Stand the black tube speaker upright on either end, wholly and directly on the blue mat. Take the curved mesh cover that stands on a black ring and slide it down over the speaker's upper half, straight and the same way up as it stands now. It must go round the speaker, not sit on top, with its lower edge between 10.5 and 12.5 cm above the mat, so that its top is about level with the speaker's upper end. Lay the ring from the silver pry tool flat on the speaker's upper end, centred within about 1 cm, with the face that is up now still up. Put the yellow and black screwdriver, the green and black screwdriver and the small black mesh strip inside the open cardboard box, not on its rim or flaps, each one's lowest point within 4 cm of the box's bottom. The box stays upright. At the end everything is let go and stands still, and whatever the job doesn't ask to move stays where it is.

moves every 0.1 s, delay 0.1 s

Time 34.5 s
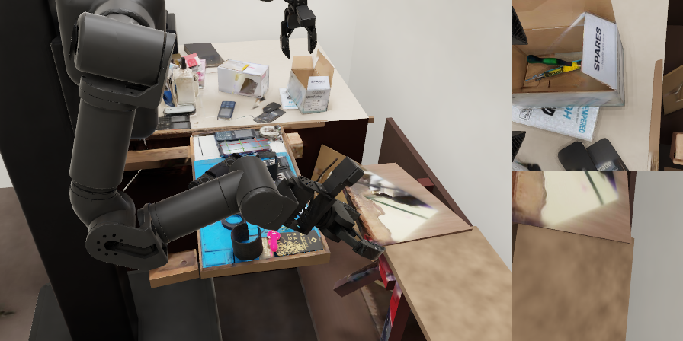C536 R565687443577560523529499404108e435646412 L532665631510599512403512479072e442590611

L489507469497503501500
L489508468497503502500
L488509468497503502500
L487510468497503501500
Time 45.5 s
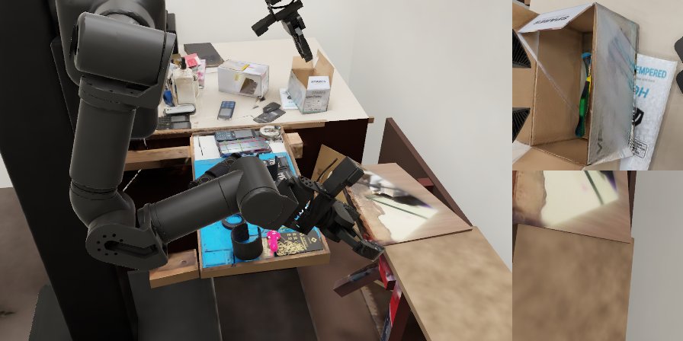C536 R565687443577560523529499404108e435646412 L541669642540591512470501595033e448585611

L500500500500500500504
L500500500
L500500499500500500504
L499500500500500501504
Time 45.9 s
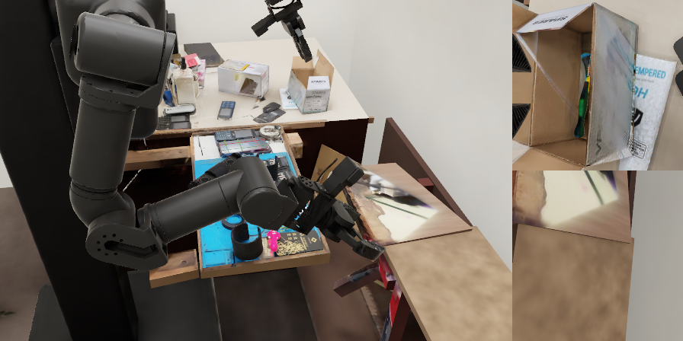C536 R565687443577560523529499404108e435646412 L541670642540591512470501595027e448585611

hold
L501500500500500500504
hold
L500500500500500500504
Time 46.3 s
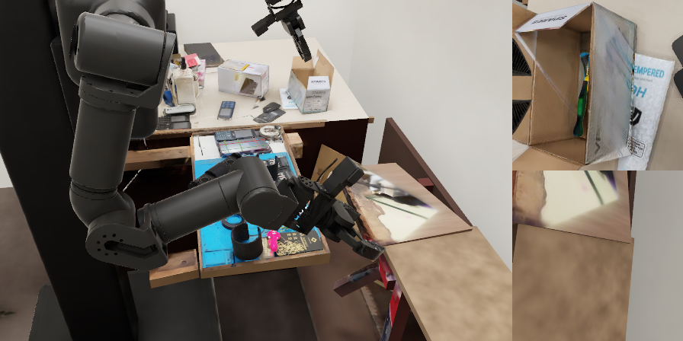C536 R565687443577560523529499404108e435646412 L541669642539591512470501595020e448585611

L500500500500500500504
hold
L500500500500500500504
hold
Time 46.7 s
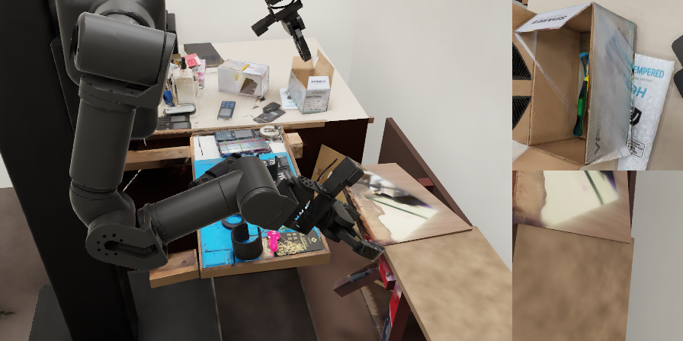C536 R565687443577560523529499404108e435646412 L541669642539591512470501595014e448585611

L500500500500500500504
L500500500500500500504
hold
L500500500500500500504
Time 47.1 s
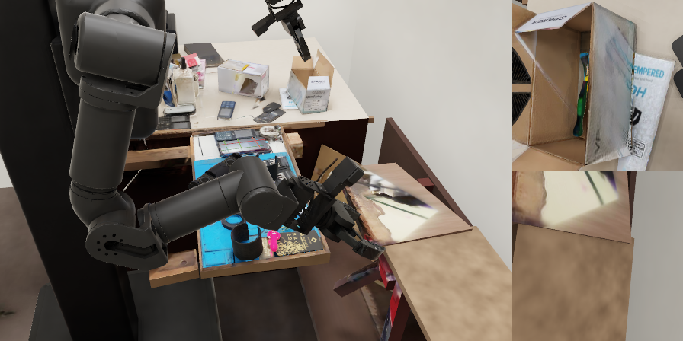C536 R565687443577560523529499404108e435646412 L541669642539591512470501595007e448585611

hold
L500500500500500500504
L500500500500500500504
hold
